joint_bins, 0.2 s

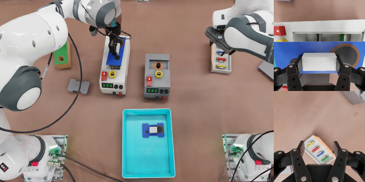R joints 7 -15 16 -134 4 120 -108, 423 -330 282, 0 0 -100, 76 65 0, 62. L joints -45 26 12 -97 -12 112 -112, 491 144 180, -19 1 -98, 98 -11 -19, 65. Camera -38 27 1054, 32 1 -95, -1 -100 -1

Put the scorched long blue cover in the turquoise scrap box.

128 128 128 128 128 128 128 182 124 119 124 117 133 135 147 70
